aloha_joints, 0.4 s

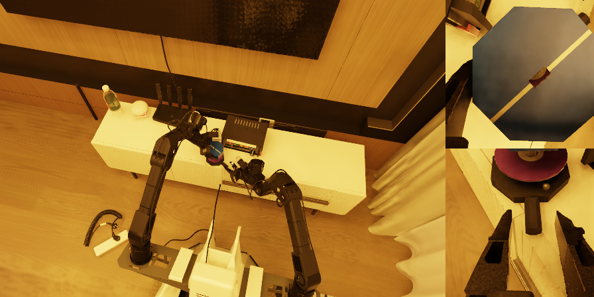R joints 36 131 -76 -49 18 -25, 438 65 39, 45 81 -38, 87 -50 -2, 32. L joints -12 119 -115 40 -24 58, 487 157 83, 18 -55 -82, -95 -31 1, 89. Camera -202 -51 1320, 49 12 -86, 24 -97 1
[-0.218, 2.078, -2.001, 0.697, -0.422, 1.017, 0.88, 0.622, 2.293, -1.328, -0.851, 0.316, -0.437, 0.32]

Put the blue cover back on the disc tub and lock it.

[-0.224, 2.080, -1.976, 0.666, -0.423, 1.014, 0.48, 0.593, 2.301, -1.295, -0.891, 0.377, -0.464, 0.32]
